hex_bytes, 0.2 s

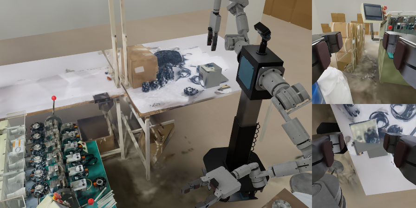R 469 917 2200, -2 100 0, -10 -1 99, 101. L 172 1184 877, -86 -1 -51, -51 0 86, 102. Base. Head 0 36. Camera 1394, 0 56 83, 100 0 0

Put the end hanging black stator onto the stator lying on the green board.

8008008008008008000008008008007FC7FB7FB00086F83D7D1800800
